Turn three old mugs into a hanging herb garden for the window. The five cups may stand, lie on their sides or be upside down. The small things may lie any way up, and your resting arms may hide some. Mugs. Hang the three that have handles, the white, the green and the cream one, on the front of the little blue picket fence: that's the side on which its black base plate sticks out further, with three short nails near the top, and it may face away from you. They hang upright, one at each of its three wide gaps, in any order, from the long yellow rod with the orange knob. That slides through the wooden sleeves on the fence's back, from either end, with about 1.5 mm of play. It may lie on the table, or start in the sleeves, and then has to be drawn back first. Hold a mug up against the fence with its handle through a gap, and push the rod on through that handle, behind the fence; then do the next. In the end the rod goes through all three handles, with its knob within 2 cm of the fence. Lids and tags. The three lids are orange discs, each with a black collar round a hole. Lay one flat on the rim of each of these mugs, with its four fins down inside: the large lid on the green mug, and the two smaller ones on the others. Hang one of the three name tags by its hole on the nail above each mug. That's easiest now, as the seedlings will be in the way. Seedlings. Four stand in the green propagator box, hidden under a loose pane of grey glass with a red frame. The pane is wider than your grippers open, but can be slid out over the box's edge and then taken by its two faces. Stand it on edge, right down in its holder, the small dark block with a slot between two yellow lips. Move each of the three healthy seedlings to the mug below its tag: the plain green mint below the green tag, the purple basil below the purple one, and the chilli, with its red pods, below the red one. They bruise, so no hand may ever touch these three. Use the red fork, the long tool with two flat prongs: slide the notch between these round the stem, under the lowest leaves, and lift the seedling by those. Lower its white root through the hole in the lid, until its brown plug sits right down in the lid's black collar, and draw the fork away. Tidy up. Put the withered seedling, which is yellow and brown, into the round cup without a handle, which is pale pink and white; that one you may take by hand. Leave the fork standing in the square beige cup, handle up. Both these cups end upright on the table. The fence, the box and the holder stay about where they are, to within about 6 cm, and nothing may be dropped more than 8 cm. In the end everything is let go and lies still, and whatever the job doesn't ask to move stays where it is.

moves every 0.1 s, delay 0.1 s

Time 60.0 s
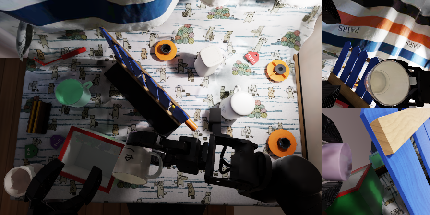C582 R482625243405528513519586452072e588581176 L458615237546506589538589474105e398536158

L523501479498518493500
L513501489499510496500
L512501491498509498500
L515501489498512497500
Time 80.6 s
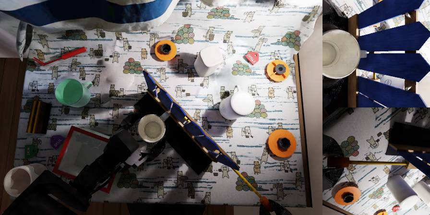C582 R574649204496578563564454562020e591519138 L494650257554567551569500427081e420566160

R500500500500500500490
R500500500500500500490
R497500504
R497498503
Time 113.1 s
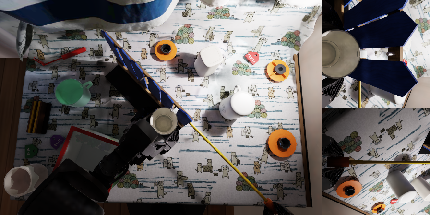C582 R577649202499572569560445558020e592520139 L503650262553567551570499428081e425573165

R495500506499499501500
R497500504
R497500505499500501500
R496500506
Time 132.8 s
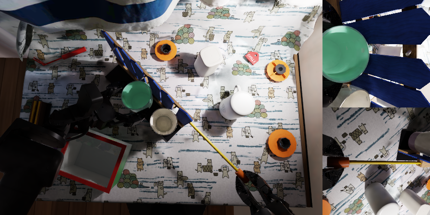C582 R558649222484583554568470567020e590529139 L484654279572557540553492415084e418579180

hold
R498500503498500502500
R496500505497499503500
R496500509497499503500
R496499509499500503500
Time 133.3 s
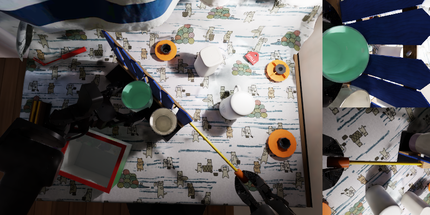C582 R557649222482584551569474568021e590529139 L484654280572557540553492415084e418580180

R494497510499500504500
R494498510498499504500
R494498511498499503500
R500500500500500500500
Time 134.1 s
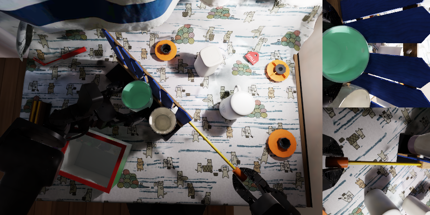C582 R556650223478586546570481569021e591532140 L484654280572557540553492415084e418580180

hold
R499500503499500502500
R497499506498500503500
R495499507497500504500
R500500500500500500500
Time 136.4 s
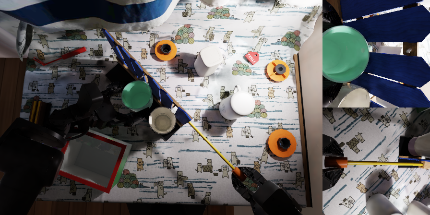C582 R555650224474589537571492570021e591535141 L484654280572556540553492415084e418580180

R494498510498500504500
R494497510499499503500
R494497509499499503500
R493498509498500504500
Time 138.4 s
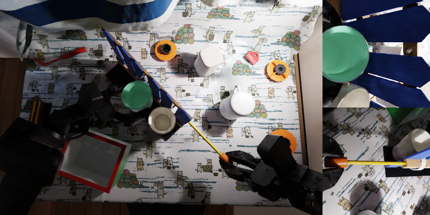C582 R545649234452586517569525568020e594557152 L484654280572556540553492415084e418580180

R494498508498500503500
R494498509498500503500
R494498508498499503500
R494498508499499504500
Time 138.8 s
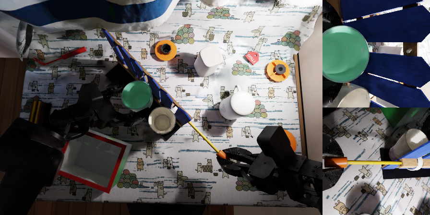C582 R543649236449585513568531566020e594562156 L484654280572556540553492415084e418580180

R493499508498500504500e497512508
R494499508498500503500
R493498509499500503500
R493498508498500504500
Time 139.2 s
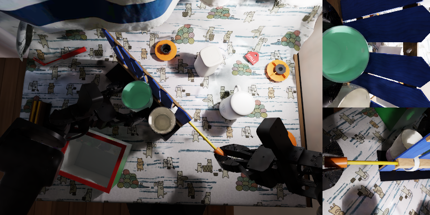C582 R541649237446583510567536565020e594565159 L484654280572556540553492415084e418580180

R494498508498500503500
R494498509499500503500
R493499508499500503500
R494499507499500503500
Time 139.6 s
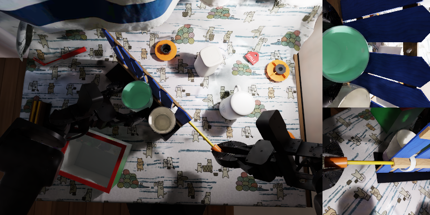C582 R539649239442581507565541564020e594569163 L484654280572556540553492415084e418580180

R494498507499500503500
R494498508498500503500
R494499508498500503500
R495499506
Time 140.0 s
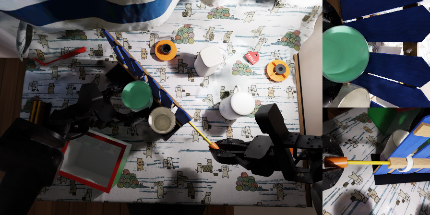C582 R538649241439579504564546562020e594571166 L484654280572556540553492415084e418580180

R498499503
R498498502
R498498502
R498499502
R498499502
R498499502
R499499502
R499499502
R499499502
R499499502
R499499502
R499499502
R499499502
R499499501
R499499501
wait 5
R499499501501500500521 L499501501
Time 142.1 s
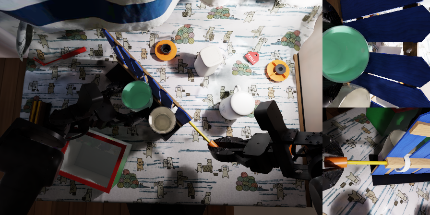C582 R537649242438579504563547562020e593573167 L484654280572556540553492415084e418580180

R500499501501500500521 L499503501499500501490
R502501498499500499516 L498504502499501502490
R503503497499500499506 L498503504
R502502498 L498502504500501501514
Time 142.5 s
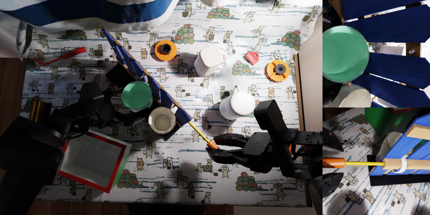C582 R536648243438578505563546563040e593573167 L484656280572558538552491415084e418580181

R503503497 L499501503500500501512
R504503496 L499500502500500501510
R504503497 L499500501500500500505
R504503497 L498500502
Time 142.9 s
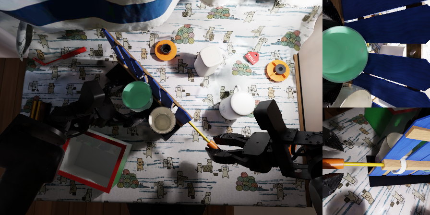C582 R536648243438578505562546563040e593572167 L484656280572558538552491415094e418580181

R504503498 L498500502
R504503498 L498500502
R504503497 L498501501
R504503497 L498501501
R504503498 L498501501
R504503498 L498500501
R504503497 L498500501
R504503497 L498500501
R504503498 L498500501
R504503498 L498500501
R504503497 L498500501
R504503498
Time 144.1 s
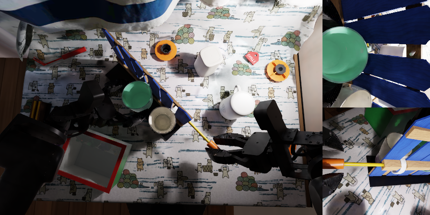C582 R536648243438578505562546563040e593572167 L484656280572558538552491415094e418580182

R504503498
R504503497
R504503498
R504503498
R504503497
R504503498
R504503498
R504503497
R504503498
R504503498
R504503497
R504503498
R504503498
R504503497
R504503498
R513494496
R523484494
R523485496499506498500
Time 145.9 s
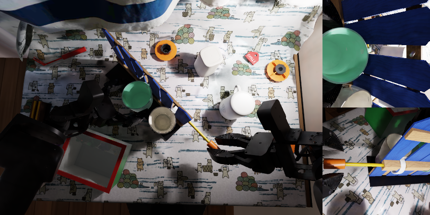C582 R539644242437578505562546563040e593571164 L483656280572558538552491415094e418580182

R518489498500511498500
R512492500502516500500
R510494503504518501500
R515498511506516497540
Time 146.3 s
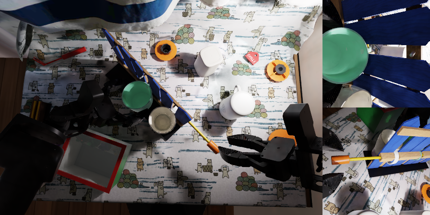C582 R543639244439577521573544552040e586567157 L483656280572558538552491415094e418580182

R522500520508514493540
R523504523509512490540e489494492
R523510521508512488539e495495495
R522512519506509487527
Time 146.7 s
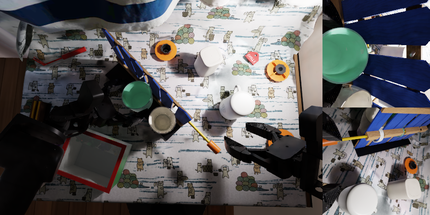C582 R551640254453579540585529543083e578565151 L483656280572558538552491415094e418580182

R518513518504507488517
R511509513502504492507
R508508511501502494500e513505508
R509510511501502494500e518505510
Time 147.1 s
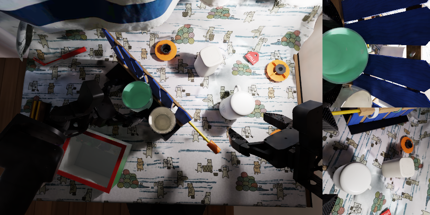C582 R557643262470581550592512536107e577567153 L483656280572558538552491415094e418580182

R510510509501501494500
R507508506500501496500
R506507505500501497500
R506507504500501497500e512503507
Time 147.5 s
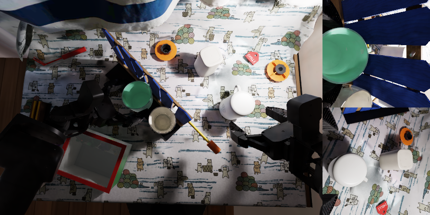C582 R560645267475582552593506535107e581569156 L483656280572558538552491415094e418580182

R506507503499500497500e515502507
R507506503499500496500
R507506504500501496500
R505506501
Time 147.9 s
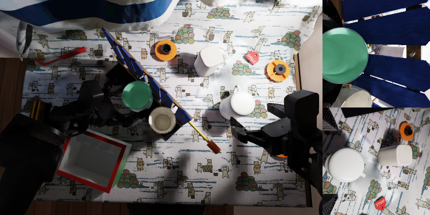C582 R561646269479582553594502534107e584570158 L483656280572558538552491415094e418580182

R503505499e508500503
R503504498e508499502
R504504497
R504504496
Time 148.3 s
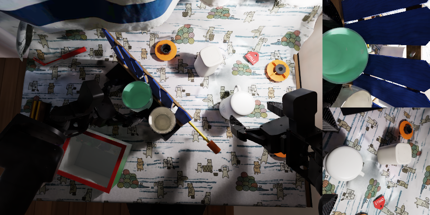C582 R561646270479582554594501534107e585570159 L483656280572558538552491415094e418580182

R504504496
R504504497
R504504496
R504504496
R504504496
R504504496
R504504496
R503503497
R502502498
hold
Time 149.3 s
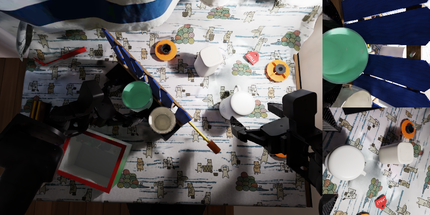C582 R562647269480582553594501534107e585570159 L483656280572558538552491415094e418580182

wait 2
R499506504
R497511507
R495513511501499500500
R494513511
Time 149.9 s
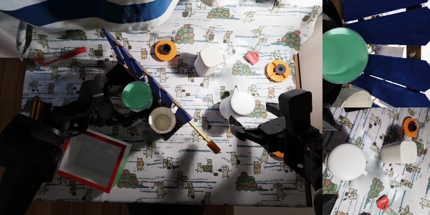C582 R562651271480583553594501534107e586572161 L483656280572558538552491415094e418580182

R495512510e508507512
R495509509e509505511
R497507508501498500500
R496503505
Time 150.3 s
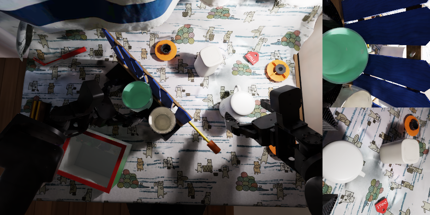C582 R561655274480582553594500535107e587574165 L483656280572558538552491415094e418580182

R497503504
R497504505
R497505506
R496505506
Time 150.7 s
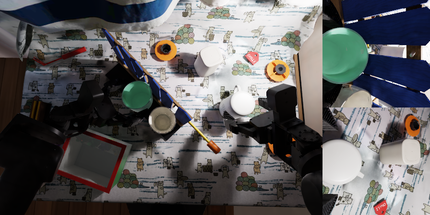C582 R561657275480582553593500536107e588575166 L483656280572558538552491415094e418580182

R496504505
R497501503e504501504
R498499502e505500503
R499499502500499500460
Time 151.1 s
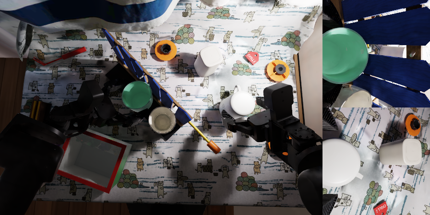C582 R560658276480582553594500535107e588576168 L483656280572558538552491415094e418580182

R498499502501499500460
R497499502501500500460
R498500500500500500460
R498500500500500501460
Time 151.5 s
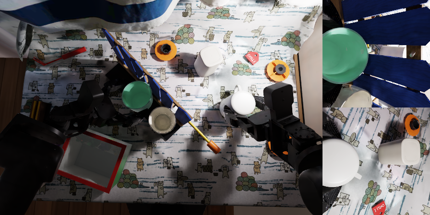C582 R560658276480582553593499536078e589575168 L483656280572558538552491415094e418580182

R498500500500500501460
R498500500500500501460
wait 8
R499485500 L492494496
R497470501501499501490 L484487492
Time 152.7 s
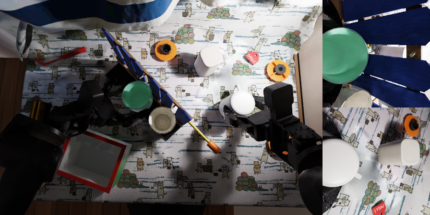C582 R559657275479583552593501536078e589575167 L482655280572558538552491415094e417579181

R498474504 L488490493
R494477508507499504490 L488489493
R488474511511498509490 L485485490
R484467512513497512490 L484478493500500498500
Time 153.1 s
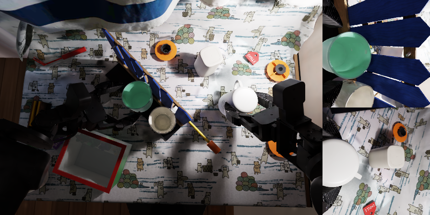C582 R555645279471575560592505539078e589572164 L476650277572558538552491415094e414576177

R483467510512497512490 L488474495498500495500
R483469510512497512490 L496467502496499489500
R483470511513496513490 L502462508495498485500
R483472512512496513490e504497499 L506461510494498483500
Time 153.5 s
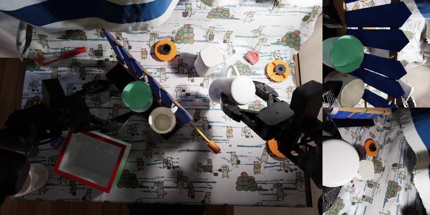C582 R547632284454555570588515546078e589569160 L474638276580549535551478417094e411573175

R482472512512496512490e504501503 L507462511494499483500
R480472508510495514490 L507465510494499483508
R479473504508495516490 L507465510495499483508
R481474505507495516490 L508467509494499483507
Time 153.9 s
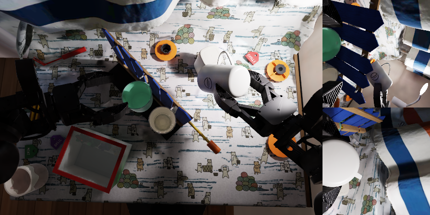C582 R538620286440533573580526554078e589570160 L478623279589531533544458421099e413575178

R480474506508495516490 L507468509494498483500
R480475509508495516490e502511514 L507468509494498482500
R480477509508494516490e504513518 L507468508494499482500
R480478506507493516490 L507468509494500483500
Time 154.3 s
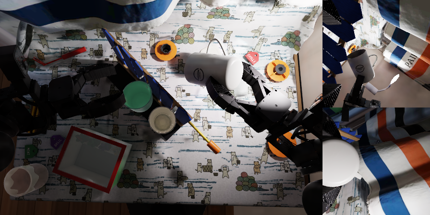C582 R531611288430512570569537562078e587573163 L480611282594513532533442426103e415578180

R480478504506493516490 L507467509494500483500
R480477503505494516490 L507465509494500482500
R480477503505494517490 L507465508494500482500
R481479502505493517490e498513520 L507465509494500483500
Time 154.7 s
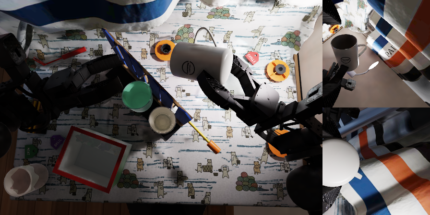C582 R523602289423489563552546572078e585578169 L484597285594492532516428432103e418582184

R482481503505493516490e501513523 L507465509494500483500
R488489502504495509490 L504478506497500490500
R488489503504496509490 L501494503
R486483503505494514490
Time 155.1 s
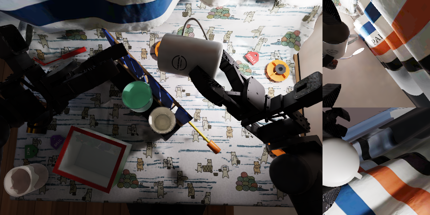C582 R517595289423468555535551579078e584583177 L486587287592477532503422437103e422584187

R489488504504496510490e501508519
R490490504503496508490e505506519 Le493497501
R488490501503494509490 Le492497501
R488488502504495509490
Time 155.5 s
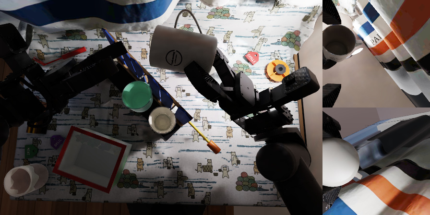C582 R512590290425454547520552583078e582586183 L486586288592477533503423437103e421584187

R493492502503497505490
R495493502502497505490e506502513
R495493501501497505490e507502514
R492495499502496504490
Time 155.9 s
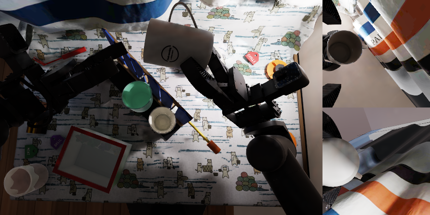C582 R510587291428446543513551585078e580588188 L486586287592477533503423437103e420584187

R494494499502497505490
R495493501501498505490
R494492501501497505490e503502512
R496495501501498503490e505501511 Le495498501
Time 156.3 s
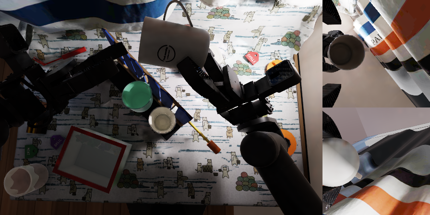C582 R508585290431440540505551586078e580589191 L486587287592477533503423437103e420583187

R497499500 Le495498501
hold
hold
hold
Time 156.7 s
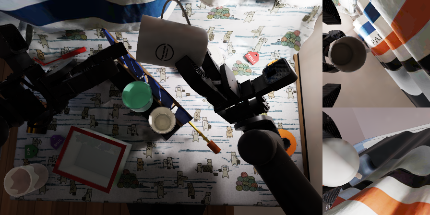C582 R507584290430439538504550587078e581589193 L486587287592477533503423437103e420583187

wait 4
L510497503499499499500
L519495505498498499500
L517492503
L513493503
L513494505
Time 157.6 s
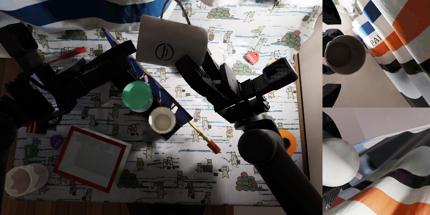C582 R507584290430439538505550587078e581589193 L491586289591477535504421439103e422584187

L514494504
L508495502e496499502
L507496502e493498502
L507498502
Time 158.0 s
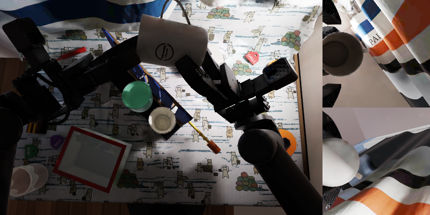C582 R507584290430439538504550587078e581589193 L495584291591477535504421438103e423585188

L508497502
L507497503
L507496503
L506496503
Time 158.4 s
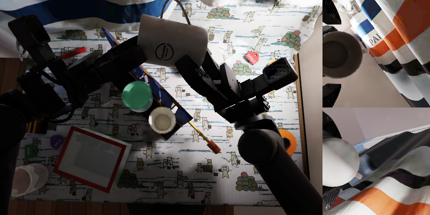C582 R507584290430439538504550587078e581589193 L498584291591477535503421439103e423585189

L504497501e496499501
L502497500e495498500
L501499500500500500460
L501500500500499500460
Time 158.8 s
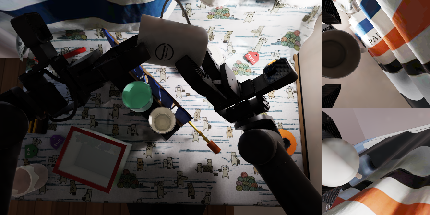C582 R507584290430439538504550587078e581589193 L499583292591477535503421439099e422585190

L501499500500500499460
L501499499501500499460
L501499499500500500460
L501499499500500500460
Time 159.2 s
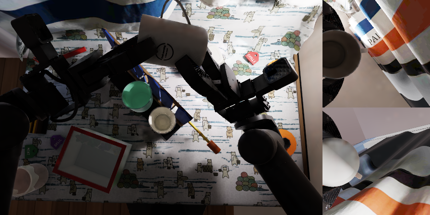C582 R507584290430439538505550587078e581589193 L499583292590476536504421438080e422585190

L501499500500500500460
hold
hold
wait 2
R500500499500500500529
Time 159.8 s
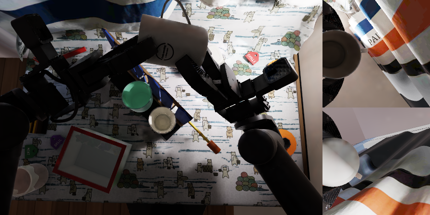C582 R507584290430439539505550587078e581589193 L499583292590476536504421439080e422585190

R500500499500500500529
R500500500500500500526
R500501500500500500514
hold
